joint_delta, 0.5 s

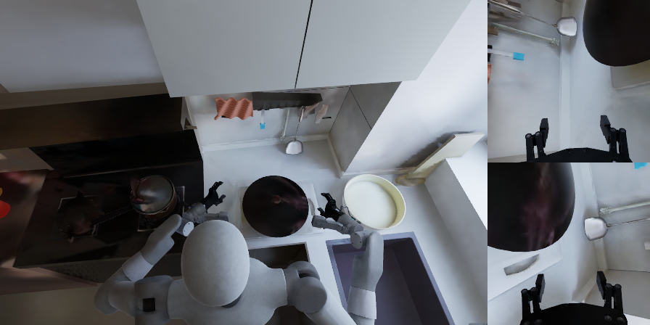R joints -43 35 52 -118 -11 -21 54, 349 -425 130, 80 29 -52, 57 -16 80, 71. L joints -19 45 43 -123 26 20 -25, 449 27 138, 71 -62 -33, -47 -6 -88, 71. Camera -82 -50 1224, 53 -3 -85, -9 -100 -2

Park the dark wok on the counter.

R471436513496361313418500 L418491609492637464409500
